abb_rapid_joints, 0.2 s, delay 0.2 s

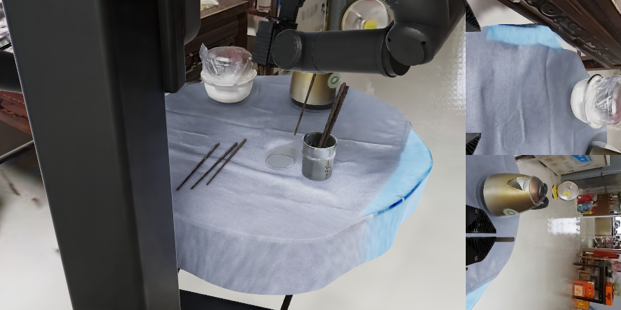R joints 6 -55 51 -127 -42 -9 -75, 383 -249 300, 90 -27 -35, -28 -96 1, 5. L joints 49 15 -3 -116 6 9 1, 256 231 127, 80 -10 -60, -15 -99 -3, 108. Camera -816 -412 729, 81 26 -52, 31 -95 0
T_ROB_R: MoveAbsJ [5.6,-54.7,51.5,-127.4,-42.2,-8.9,-74.5], vmax, fine, tool0;
T_ROB_R: g_MoveTo 5.1;
T_ROB_L: MoveAbsJ [48.7,14.9,-2.8,-116.0,6.4,9.0,1.5], vmax, fine, tool0;
T_ROB_L: g_MoveTo 108.0;

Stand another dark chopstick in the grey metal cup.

T_ROB_R: MoveAbsJ [12.3,-55.8,47.2,-124.1,-35.4,-16.1,-72.2], vmax, fine, tool0;
T_ROB_R: g_MoveTo 0.0;
